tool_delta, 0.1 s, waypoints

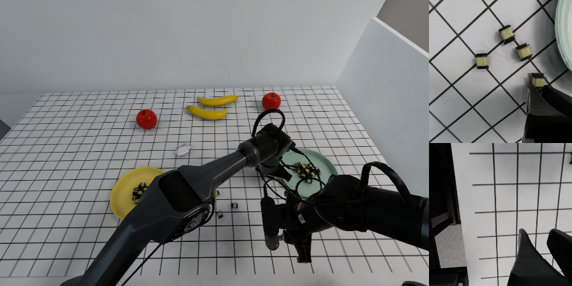R 151 502 128, -17 99 3, 4 -3 100, 30. L 161 569 326, 16 97 18, 77 -1 -64, 12. Camera 583, -2 78 63, 100 3 0

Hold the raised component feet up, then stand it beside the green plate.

R500500500500499499501 L505502503499502500488
